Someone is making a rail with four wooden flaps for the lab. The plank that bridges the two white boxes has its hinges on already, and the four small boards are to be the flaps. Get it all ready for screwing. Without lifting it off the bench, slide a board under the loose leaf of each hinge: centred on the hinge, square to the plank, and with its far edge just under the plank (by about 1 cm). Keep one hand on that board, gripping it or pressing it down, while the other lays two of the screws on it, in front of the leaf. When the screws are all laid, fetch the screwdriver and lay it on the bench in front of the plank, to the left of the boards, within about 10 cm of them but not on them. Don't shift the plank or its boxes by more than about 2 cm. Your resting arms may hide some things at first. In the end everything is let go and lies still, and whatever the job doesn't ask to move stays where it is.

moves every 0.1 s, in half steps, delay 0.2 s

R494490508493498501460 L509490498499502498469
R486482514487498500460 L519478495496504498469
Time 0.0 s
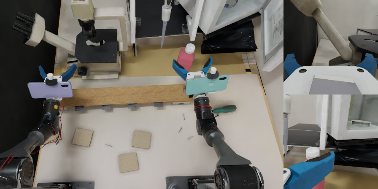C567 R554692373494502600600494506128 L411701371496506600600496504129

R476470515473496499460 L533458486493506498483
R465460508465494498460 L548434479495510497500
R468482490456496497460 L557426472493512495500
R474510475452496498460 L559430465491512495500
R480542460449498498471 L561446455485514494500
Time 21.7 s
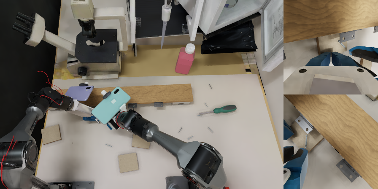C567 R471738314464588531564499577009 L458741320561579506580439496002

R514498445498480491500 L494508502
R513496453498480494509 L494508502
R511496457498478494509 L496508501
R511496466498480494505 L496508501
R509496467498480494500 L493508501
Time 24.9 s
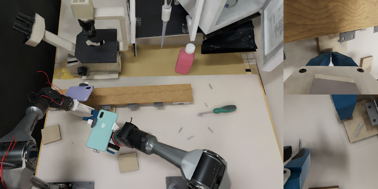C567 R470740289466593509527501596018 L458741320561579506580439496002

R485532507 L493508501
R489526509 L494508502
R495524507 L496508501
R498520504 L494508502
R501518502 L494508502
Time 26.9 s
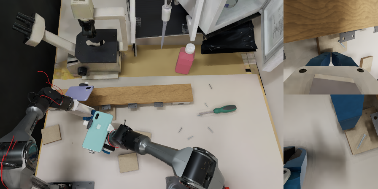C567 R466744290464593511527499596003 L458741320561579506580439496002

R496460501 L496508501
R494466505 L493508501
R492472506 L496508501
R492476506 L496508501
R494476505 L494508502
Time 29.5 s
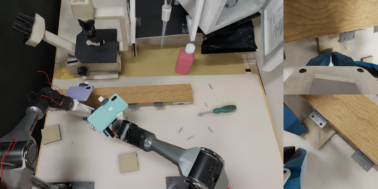C567 R468736313465587536570499571003 L458741320561579506580439496002

R499510534 L494508499
R500510528 L496508501
R501516523 L496508501
R497520518 L493508501
R499520514 L494508502
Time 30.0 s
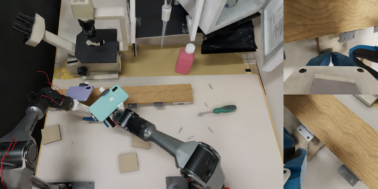C567 R467735320464586536570499572003 L458741320561579506580439496002

R497522513 L496508501
R495522509 L496508501
R494524508 L494508502
R494518508 L493508501
R494516508 L494508499
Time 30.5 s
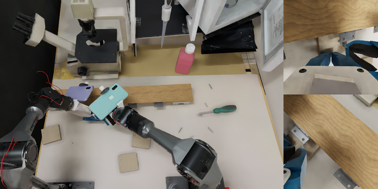C567 R467738322465587535570499572003 L458741320561579506580439496002

R495516507 L496508501
R495514507 L494508502
R497514505 L494508502
R498514504 L494508499
R498512504 L494508499
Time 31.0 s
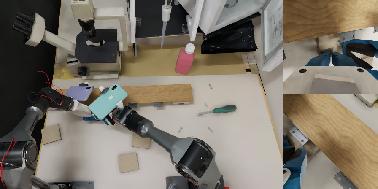C567 R467739322465587535570499572003 L458741320561579506580439496002

R498512504500500500514 L494508502
R498512504500500500506 L494508502
R500510503 L494508499
R501506502 L496508501
L494508502
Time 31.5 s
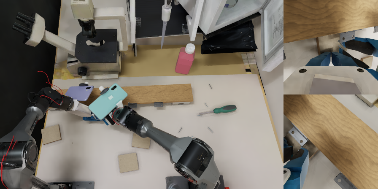C567 R466740323465587535570500572009 L458741320561579506580439496002

R502504499 L493508501
R502504499 L493508501
L494508499
R502502499 L496508501
R502502499 L494508499
L493508501
L494508502
L494508499
L494508499
L494508502
R506494495497504500500 L491486502498498504500
R512486490494506499500 L487464503498498507500
R533482483489514499500 L477446506497494513500
R553476480483520498500 L472428507497494515500
R570478482482524500500 L464432493495494517500
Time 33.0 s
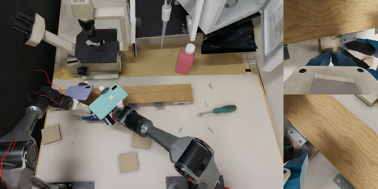C567 R468740322466588534571500571009 L455739321557582507582442499002

R577482484483524501500 L454446481494494518500
R580488484483526501500 L439468470492494519500
R580492484483526498500 L428482466495492519500
R580492484483526498500 L421488466495490519500
R580490484483526498500 L419492460495490519500
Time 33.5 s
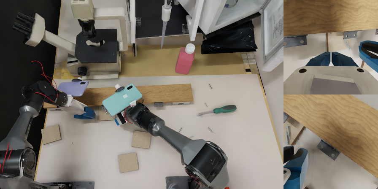C567 R484739319473592527582507557009 L446732319547588506588453504002

R580490484484526500500 L421496456492490519500
R579492482484526500500 L421496454492490519500
R580492484485526497500 L419496455492490519500
R581492483485526497500 L419496455492490519500
R581492483485528497500 L421496456494490521540
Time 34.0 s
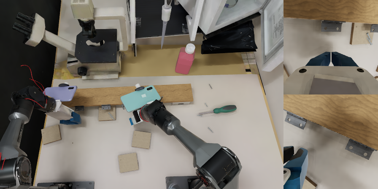C567 R501739316479596521591511541009 L430734312534594506593465512002

R580494481486528496500 L421496456494490521540
R580494481486528496517 L422496458494490521540
R582494480486528496517 L425496458495488519540
R577494481486528496508 L434494463496488521540
R571494483488526494500 L443494471498488520532
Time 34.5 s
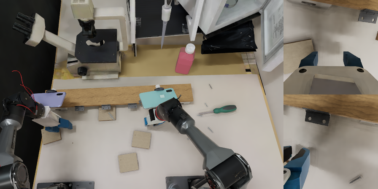C567 R518740313486598514597510522025 L414735305521598504596478519066

R547494488492518496500 L460492483500492516516
R541492487491518495500 L464490488500492516505
R540492488492520494500 L466490489501490517500
R532492492493518495500 L471490493501492514500
R531492493493518495500 L472490492503490516500
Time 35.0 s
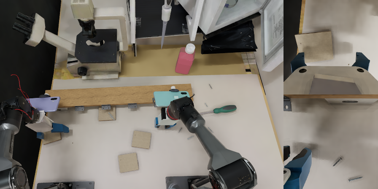C567 R528740311491599509599509506025 L407736300512599501596488525097

R529492494494518492500 L474490493503492516500
R526492497494518492500 L477490493501492514500
R524492498495516494500 L479488496502496512500
R523494499495516494500 L485488497503496510500
R524494498494516492500 L489488499502498509500
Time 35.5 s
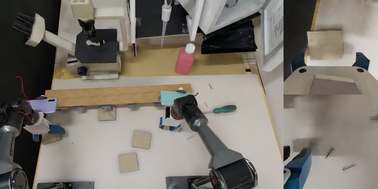C567 R533739309495600505600506494025 L403737298504600500595496530097

R520494499495514494500 L490488500504498507500
R518494500496512493500 L491488502502498506500
R517494499498512494500 L493488501
R513494500498508494500 L494488502
R510494500497504497500 L494488502
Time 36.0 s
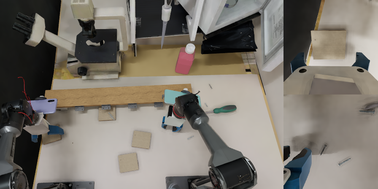C567 R536739309498600502599502485025 L402737297501600500595499531097

R507494502 L494488502
R507494502 L497490503
R504494502 L497492503
R504494502 L498494504
R503496500 L500496503
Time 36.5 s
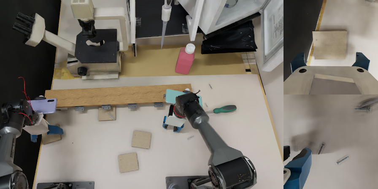C567 R537739309499600501599501484025 L401736298500600501595500531097

R503498500 L500496503
hold
hold
hold
hold
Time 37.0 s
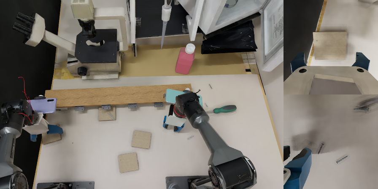C567 R537739309499600501599501484025 L401735298499600502595500531097

hold
R512502498 L500508500
R523506497 L500516500
R541512493 L500528500
R549514491502496499500 L500538497
R538510492 L501536494
R532510498506496501500 L501540494
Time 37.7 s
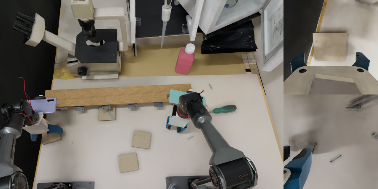C567 R543740307500600498598499482025 L401737299499600503595500531097

R530510499506496501500 L501540494
R524508501504496502500 L501536494
R517512502 L501530492
R508514504 L501526492
R504516502 L501524492
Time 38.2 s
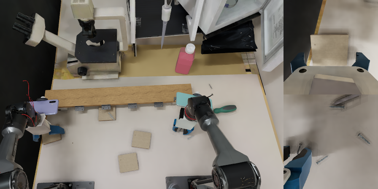C567 R549742306501600499599499484025 L401741299499600503595500531097

R500518500 L502522490
R498520501 L502518490
R497520500 L502516490
R497518500 L502516490
R499518498 L502516490
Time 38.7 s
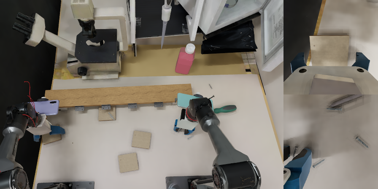C567 R550745307500600501599500484025 L401742299499600504595500531097

R497516500 L501512492
R497516500 L501508494
R499516498500498500495 L500504497500500500473
R499516498500498500495 L499502498500500500473
R497516500501498502495 L500500500500500500486
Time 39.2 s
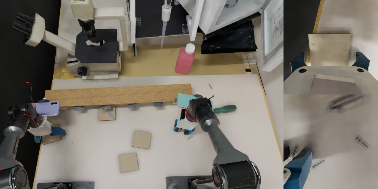C567 R550745307501600501599499484024 L401744298500600502595500531085

R494516499501498502495
R494516499501498502495
R494516499501500502495
R494516499500500503495 L498498501502500499506
R494514499500500503495
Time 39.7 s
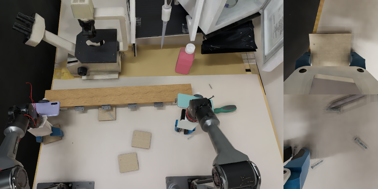C567 R550745307501600501599499485015 L401744298499600502595500531074

R494514499500500503495
R492514499500500503495
R490514500500502503495
R490514500500502503495
R490514500
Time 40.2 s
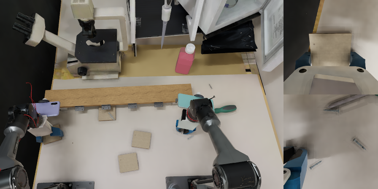C567 R551745307501600501599499486004 L401744298499600502595500531074

R489514499
R490512500
R490514500500502503508
R489514499
R489512499
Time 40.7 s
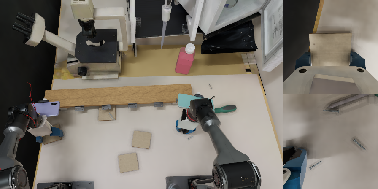C567 R551745307501600501599499486004 L401744298500600502595500531074

R490512500
R490514500
R489514499
R489512499
R490514500
R489514499 L513502507500502500508
R489512499 L524504514500504500500
R490512500 L546504527500508500500
R490514500 L566502539500512500500
R489514499 L575502547500514500500
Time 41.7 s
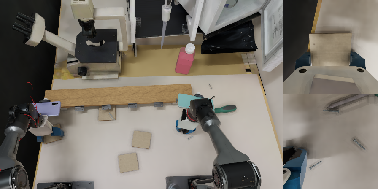C567 R551745307501600501599499486004 L403744299500600502596500528074

R489514499 L576502549500514500500
R489492499500498503500 L573502549497512500500
R489472499501496504500 L573502549497512500500
R479460499502492506500 L572502550497512500500
R469448500505486509500 L571502546494514499500
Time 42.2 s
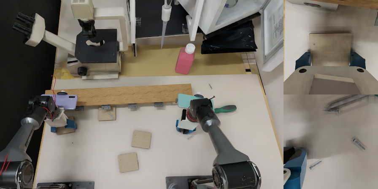C567 R551745307501600501599499486004 L418744311500600505598499517074

R452450501506482508500 L563502542494514499500
R436460501508480509500 L556502537494514499500
R424470502508478509500 L541502526496510501500
R419474505508480509500 L530502514496508501500
R415476507508480509500 L518504503494504502500
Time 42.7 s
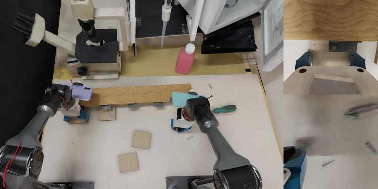C567 R541740307496600504600505497004 L429744321501600505600499507074

R415478507508482509500 L510504497494502502500
R417480509508482509500 L506504492
R416480511509484511500 L505504493
R416480511509484511500 L505504493
R415480510510484510500 L505504493
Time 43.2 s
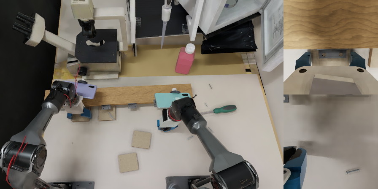C567 R525738308490599507599509513004 L431744323501600505600499505074

R414480508509482508500 L504504492
R412480510509482508500 L502504493
R414480511510484510500 L501504494497500500514
R416478511510484510500 L501502494497500500513
R415478510510484510500 L499478496499500498506
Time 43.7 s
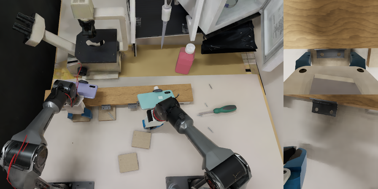C567 R509737309484598511596513527004 L432745322500600503600500505080

R415478510510484510500 L499454498
R414478508512484508500 L499452496
R415476510512484508500 L499456496506498495500
R416476511512482508500 L496468495510496481500
R418476513513482507500 L492474496513492471500
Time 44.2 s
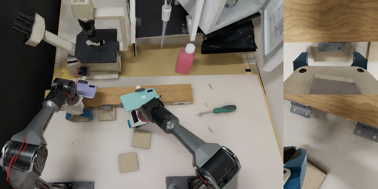C567 R492736310478596514591516539004 L432740320500600501600500506086

R418476513513482507500 L486482499517490463500
R416476511513482507500 L485486507518488459500
R418476513513482507500 L486488511520488458460
R419476512513482507500 L486488514520488458460
R419474512515482506500 L486486514519488456460
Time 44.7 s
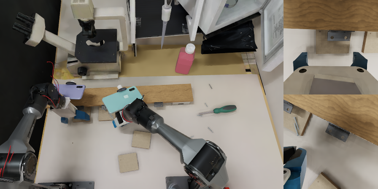C567 R476736312472595517585516550004 L429738317524597506596476513072

R416472511516482507500 L486486514519488456460
R416472511516482507500 L487486513516490466467
R419472512516482507500 L492492506511492473483
R424472511516482507500 L498496501505496483500
R429472511518482506500 L502498499502498490500
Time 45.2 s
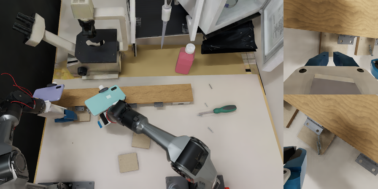C567 R460735313467592521578514561004 L426736319547587518585451517003

R452474508514486504500
R461474509514486504500 L498510501
R462474508514486504500 L498522501
R469474510512488506500 L498520501
R469474507512488506500 L495522507
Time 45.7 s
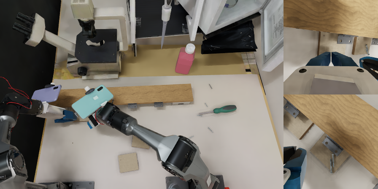C567 R450735314463590524571511569004 L427737318550585517583447516002

R471472508512488506500 L492524509503496500500
R472472507512488506500 L492524509504496499500
R472472507512488506500 L492516509506496501500
R472472507512488506500 L492510509504496502500
R472472507515488506500 L492508506503494500505
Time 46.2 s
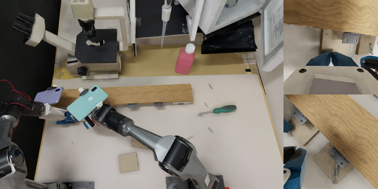C567 R446735314460588525566508575004 L427741318552584517583446516001

R478472505512490506500 L492508506501494502505
R481472505509492505500 L492508506
R484476505508492504500 L492508506
R488478504508494504500 L492508506
R488476504507496505500 L492508506
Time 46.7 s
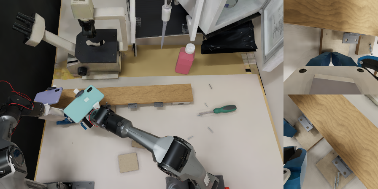C567 R443734315458587527561505579004 L427741318552584518582446516002

R490474503505498503500 L492508506
R494476502 L492508506
R494476502 L492508506
R494476502 L491508505
R496480501 L492508506
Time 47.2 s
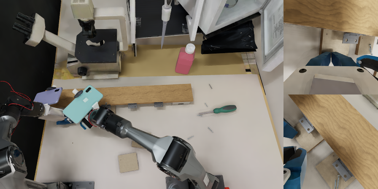C567 R442734315457586528560504580004 L427741318552584518582445516002

R500486500 L492508506
R502490499 L492508506
R500490500 L492508506
R500492500 L492508506
R498494501 L492508506
